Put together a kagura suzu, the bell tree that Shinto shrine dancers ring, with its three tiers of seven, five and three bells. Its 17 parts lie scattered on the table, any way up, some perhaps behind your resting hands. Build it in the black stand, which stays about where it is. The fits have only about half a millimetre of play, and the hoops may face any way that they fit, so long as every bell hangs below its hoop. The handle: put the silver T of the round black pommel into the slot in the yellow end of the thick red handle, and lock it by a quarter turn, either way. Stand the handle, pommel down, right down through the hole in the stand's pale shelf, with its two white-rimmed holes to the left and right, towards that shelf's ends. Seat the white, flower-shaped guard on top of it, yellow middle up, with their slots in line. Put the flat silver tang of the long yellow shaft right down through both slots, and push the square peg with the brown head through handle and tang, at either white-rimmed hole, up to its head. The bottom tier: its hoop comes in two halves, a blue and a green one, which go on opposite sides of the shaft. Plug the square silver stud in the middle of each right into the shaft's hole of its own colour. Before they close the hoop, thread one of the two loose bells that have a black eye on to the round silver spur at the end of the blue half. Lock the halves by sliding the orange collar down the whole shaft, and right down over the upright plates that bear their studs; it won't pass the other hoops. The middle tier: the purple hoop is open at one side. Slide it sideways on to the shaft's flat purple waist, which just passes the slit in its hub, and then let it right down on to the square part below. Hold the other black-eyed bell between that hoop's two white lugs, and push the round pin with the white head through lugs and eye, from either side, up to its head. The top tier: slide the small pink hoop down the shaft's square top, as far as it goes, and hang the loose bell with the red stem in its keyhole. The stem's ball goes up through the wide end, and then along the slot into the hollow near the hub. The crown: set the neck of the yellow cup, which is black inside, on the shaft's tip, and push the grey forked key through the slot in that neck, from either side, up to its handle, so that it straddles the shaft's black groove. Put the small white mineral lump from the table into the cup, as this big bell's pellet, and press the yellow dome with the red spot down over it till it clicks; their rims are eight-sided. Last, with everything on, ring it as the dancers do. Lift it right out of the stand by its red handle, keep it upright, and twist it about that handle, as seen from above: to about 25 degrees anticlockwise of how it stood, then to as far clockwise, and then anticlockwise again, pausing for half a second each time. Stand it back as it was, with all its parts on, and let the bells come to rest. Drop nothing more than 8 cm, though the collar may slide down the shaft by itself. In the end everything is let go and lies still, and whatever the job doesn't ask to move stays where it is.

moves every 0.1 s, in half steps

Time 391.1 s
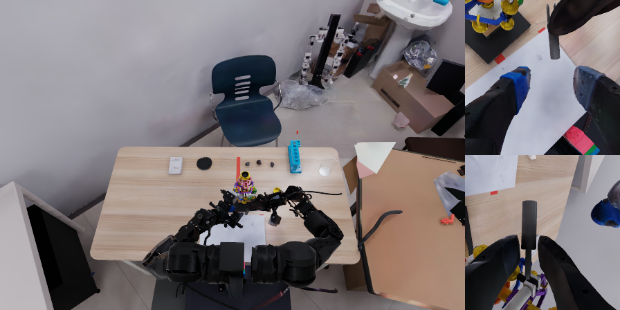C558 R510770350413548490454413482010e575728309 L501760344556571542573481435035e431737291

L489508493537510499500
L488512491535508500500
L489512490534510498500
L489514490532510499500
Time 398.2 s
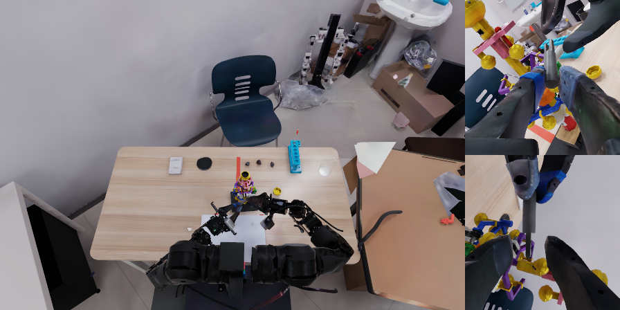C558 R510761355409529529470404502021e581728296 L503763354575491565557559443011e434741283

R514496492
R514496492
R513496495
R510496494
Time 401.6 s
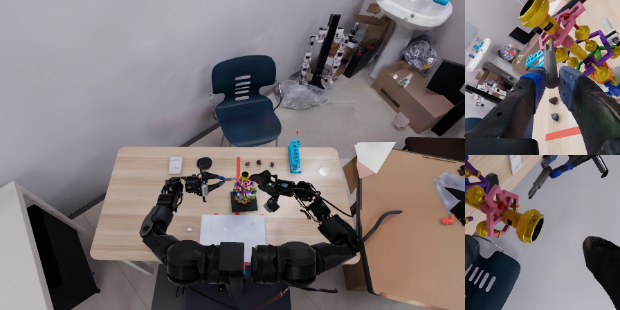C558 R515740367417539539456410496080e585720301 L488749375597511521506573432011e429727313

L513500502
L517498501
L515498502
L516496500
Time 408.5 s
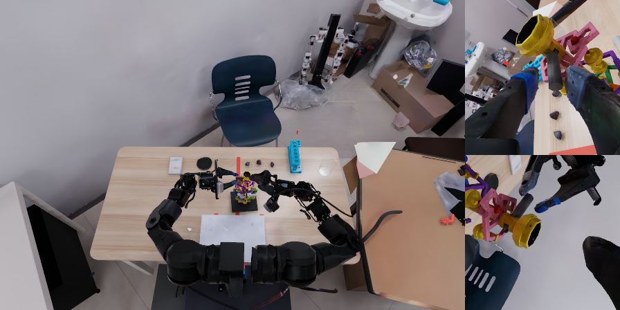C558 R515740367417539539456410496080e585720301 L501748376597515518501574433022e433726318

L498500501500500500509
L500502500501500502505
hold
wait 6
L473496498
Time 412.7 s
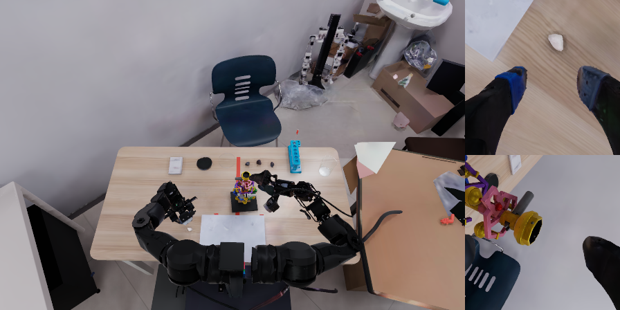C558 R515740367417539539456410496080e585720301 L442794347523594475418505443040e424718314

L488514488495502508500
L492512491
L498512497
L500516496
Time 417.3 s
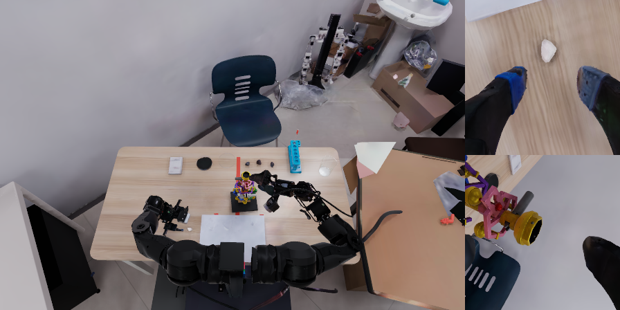C558 R515740367417539539456410496080e585720301 L439802343546588487470502405040e423721310

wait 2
L502502499
L503502498
L503504498
L502504499
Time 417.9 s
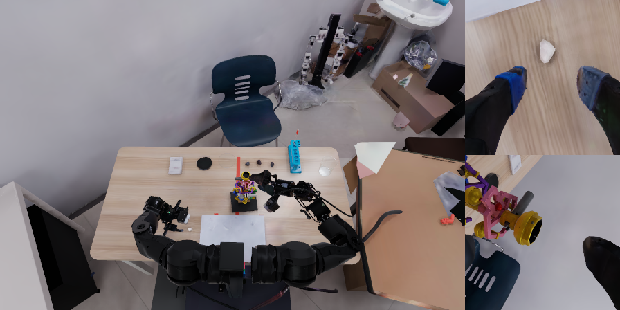C558 R515740367417539539456410496080e585720301 L439802343547588487470502405040e423722310

L504512500498502501500
L506520499
L512526500
L510526497
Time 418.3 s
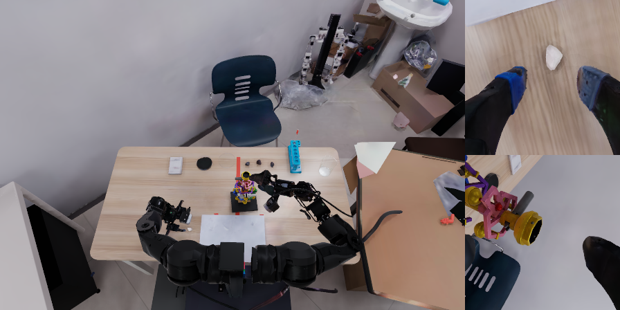C558 R515740367417539539456410496080e585720301 L441806343547587487470502405040e426724311

L508524493
L503516493
L502512496
L505512497
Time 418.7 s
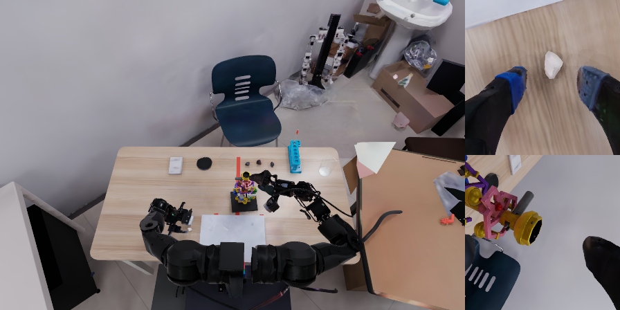C558 R515740367417539539456410496080e585720301 L443809343547587487470502405041e428726312

L507514496e514516496
L507516496e514518496
L511514498
L507510500
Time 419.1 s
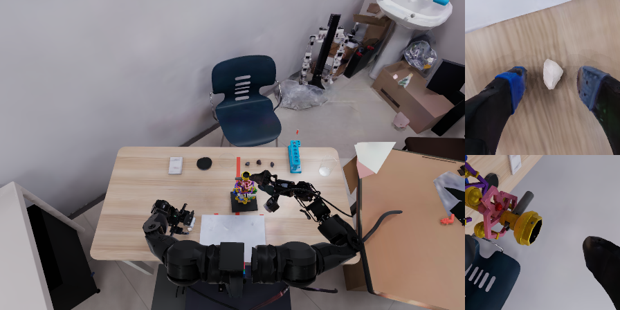C558 R515740367417539539456410496080e585720301 L444812342546587486470501405041e430729312

L502504499500498500460
L499500498500500500460
L499500498500500500474
L500502500500500500488
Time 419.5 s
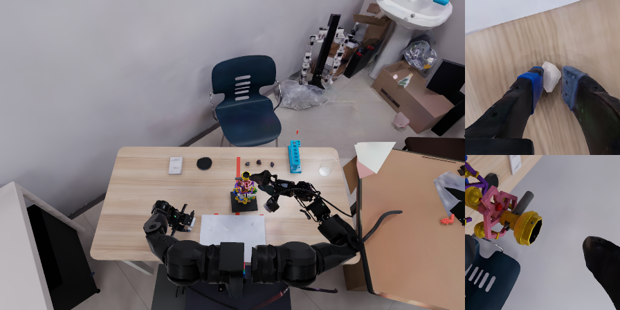C558 R515740367417539539456410496080e585720301 L444812342547587486470501405013e431729312

L500502500500500500488
L500500500500500500488
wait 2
R529492499499502505500 L498486501
R558482496497504511500 L498470501
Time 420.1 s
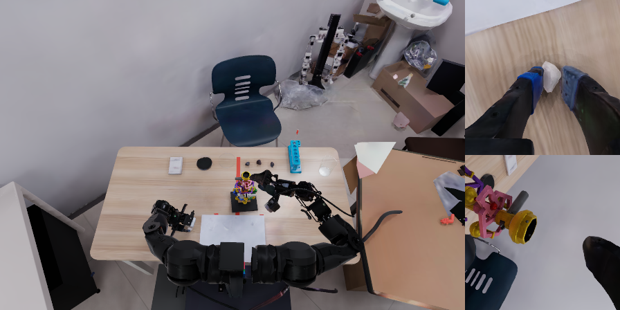C558 R517738366415536539459409495080e586719300 L444811342547587486470501405013e430728311

R566486500498506508500 L501470502
R566490500497506507500 L504470500
R569482498499504510500 L504466500
R564484501500506507500 L499472498
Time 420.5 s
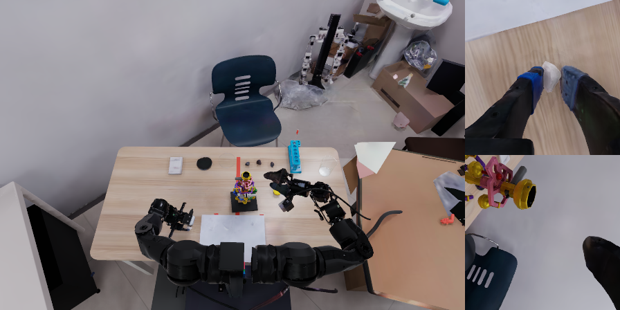C558 R528734366414530540466406497080e590714295 L444805341547587486471501404013e424723309

R564486501499506505500 L509458511507496500490
R568482497499504510500 L524444513511486498490
R564486501500506507500 L521448508508490498490
R536498502 L529448510510490497490
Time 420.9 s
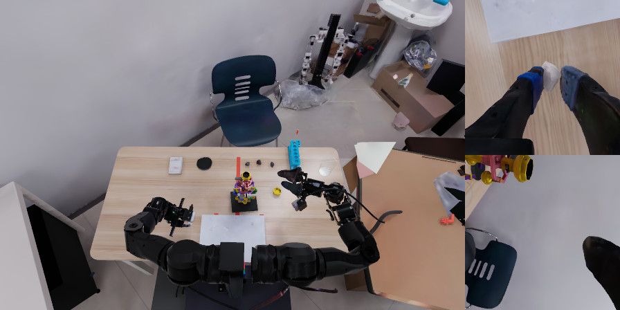C558 R539730366413525542471404498080e591710292 L447796344549587496480507402013e417713307

R512502500 L533442520512484497490
R504500500 L536442521511484496490
R504500500 L523464512508492498490
R504500500 L515478505505496497490
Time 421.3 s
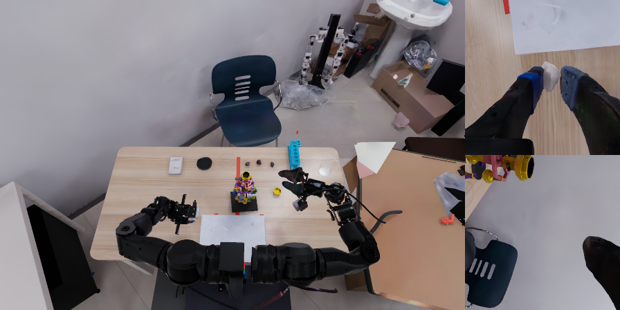C558 R539730366413525542471404498080e592710291 L452788346550587505489513401013e414709304

R504500500 L508486505
R504502500 L507486508504496500490
L522468517508488498490
L536446525513482495490
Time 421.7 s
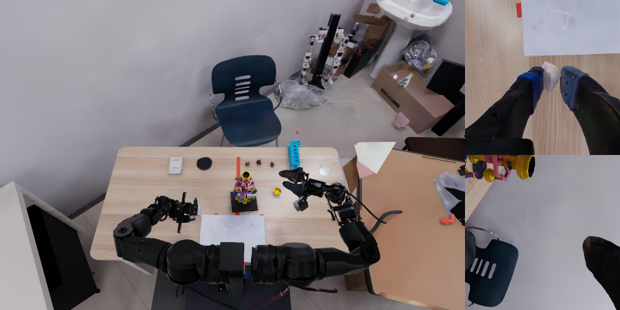C558 R540731366413526543471404498080e592710291 L454784348549586512496516401013e413708302

L540444525512484493490
L541448526510486494490e496506486
L545446536512484493490e499510491
L550446533510484489490
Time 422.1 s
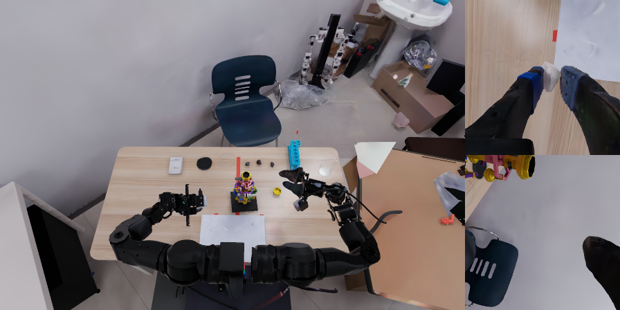C558 R540731366413526543471404498080e592710291 L462773355550582526510524403013e413707300

L532468518505490492490
L533468524505492492490
L539458537507486491490
L545452540508488490490
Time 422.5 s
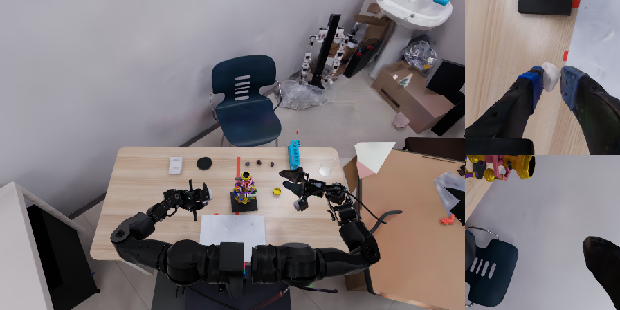C558 R540731366413526543471404498080e592710291 L468767360552579532520525405013e413708302

L529468525506494494490
L518482515
L512488512503498498490
L513486511
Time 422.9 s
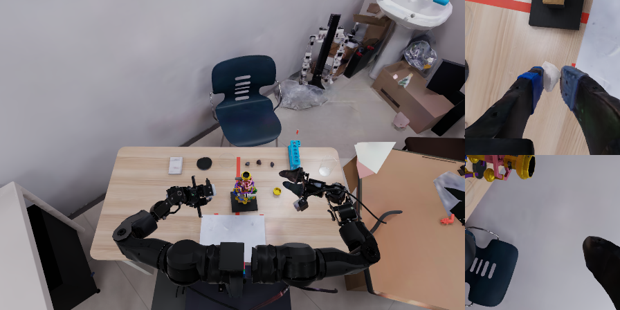C558 R540731366413526543471404498080e592710291 L471765363552578535523526406013e414709304

L528472523501494495490
L547456535503490489490
L550450540504490488490
L547452532501492490490
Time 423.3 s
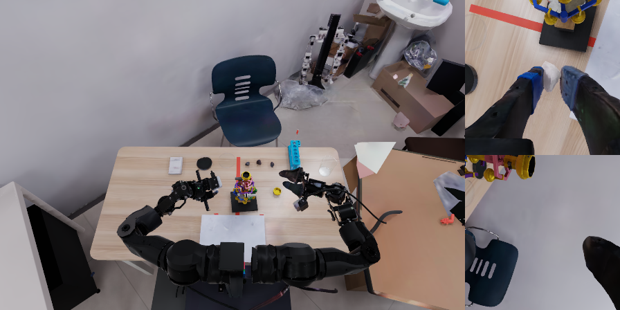C558 R540731366413526543471404498080e592710291 L479758368554575538530525408013e417711309

L554448531498494489490
L556446532499494487490
L532464523499496491490
L533466515498498492490
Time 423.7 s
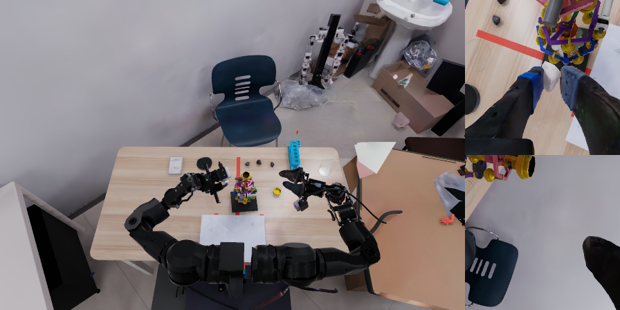C558 R540731366413526543471404498080e592710291 L489750372558572538535520408013e421712315

L543458514495500491490
L556446515495500487490
L533462513498500492490
L515480510
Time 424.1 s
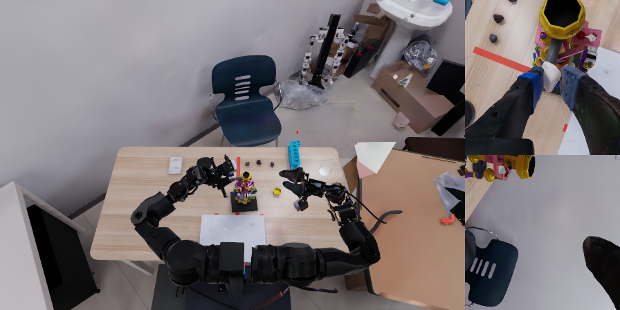C558 R540731366413526543471404498080e592710291 L496743374562570535535515408013e425712320

L509488507499500498490
L512486504
L527472507494500494490
L545458508491502489490
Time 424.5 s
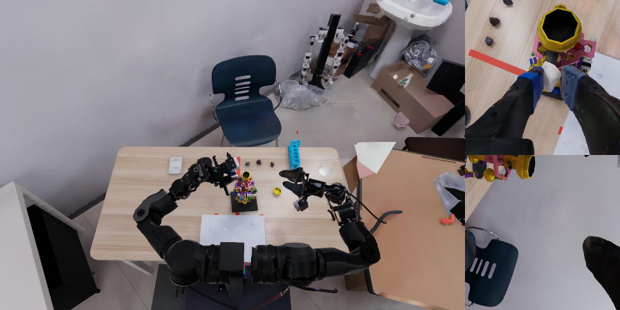C558 R540731366413526543471404498080e592710291 L500740374564570532535510407013e427711322

L534464510497502490490
L527472510497500495490
L527476507494500494490
L532470507496502493490
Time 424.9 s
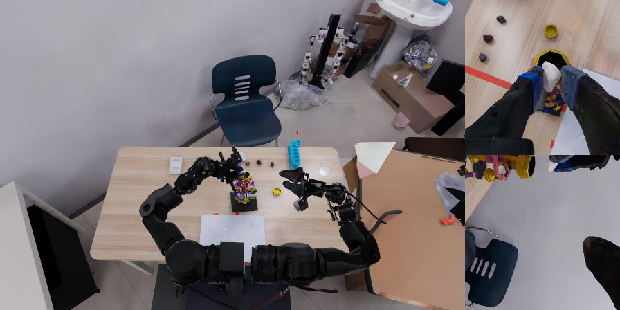C558 R540731366413526543471404498080e592710291 L507735375568568528534505406013e432711326

L522482505497500495490e521512511
L516486504e520516507
L510496501
hold
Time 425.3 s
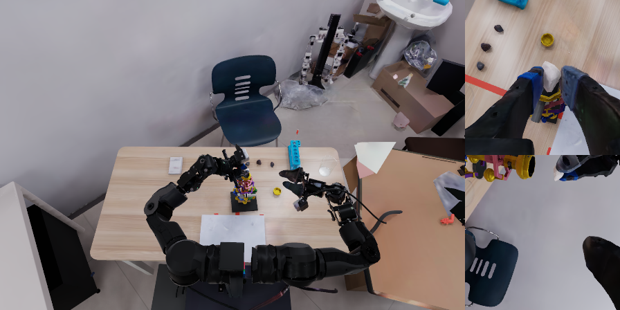C558 R540731366413526543471404498080e592710291 L510732375569566528534503406013e434712328

L499506503497500499490
L498508501
L500512500
L500514500e507520496
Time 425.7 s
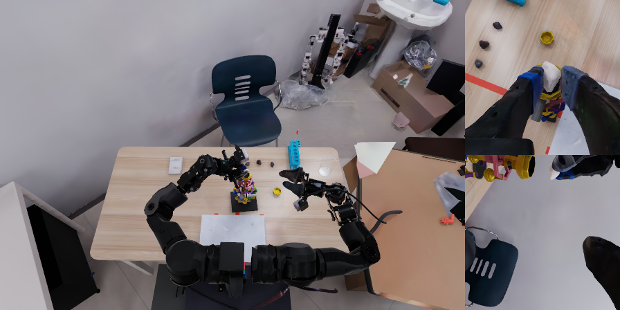C558 R540731366413526543471404498080e592710291 L509734376569567527535502406013e435713328

L500516500e506522494
L502516499
L500514500
L501508502
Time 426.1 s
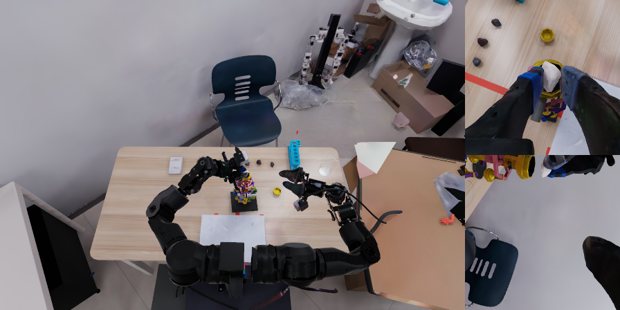C558 R540731366413526543471404498080e592710291 L509737376569567527535502406013e435716327

hold
hold
hold
hold
hold
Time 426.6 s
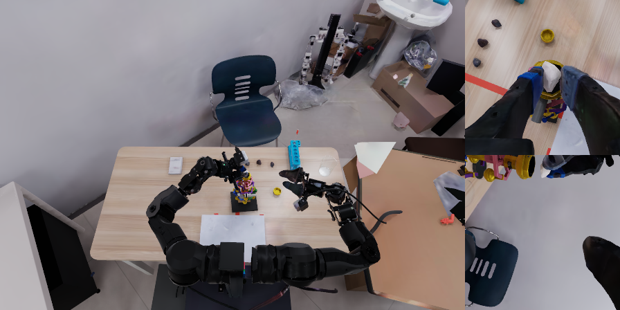C558 R540731366413526543471404498080e592710291 L509737376569567527534502406013e435716327

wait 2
L500506500
L502512499
L502514499
L502514499
